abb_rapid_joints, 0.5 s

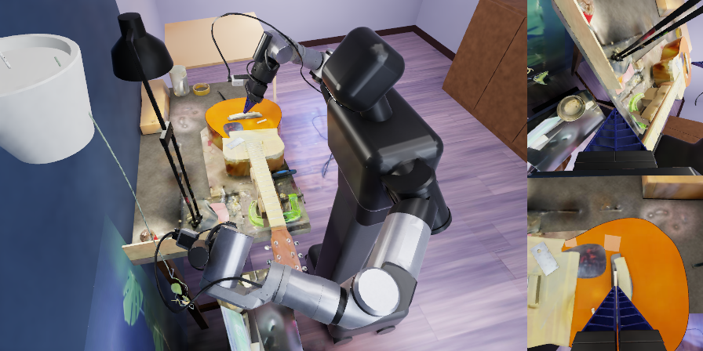R joints 21 -68 -55 -129 -84 93 -75, 285 -452 147, 49 0 -87, 0 -100 0, 4. L joints -71 64 -44 -78 115 78 88, 450 120 139, 5 -66 -75, -46 -68 57, 0. Camera 438 573 874, -15 -67 -73, -98 22 0
T_ROB_R: MoveAbsJ [21.0,-68.3,-55.3,-128.7,-84.4,93.2,-75.0], vmax, fine, tool0;
T_ROB_R: g_MoveTo 4.0;
T_ROB_L: MoveAbsJ [-70.9,63.6,-44.1,-78.1,115.0,77.9,87.6], vmax, fine, tool0;
T_ROB_L: g_MoveTo 0.0;

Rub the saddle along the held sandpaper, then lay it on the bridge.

T_ROB_R: MoveAbsJ [23.0,-67.9,-54.7,-129.0,-83.8,90.4,-75.6], vmax, fine, tool0;
T_ROB_R: g_MoveTo 0.0;
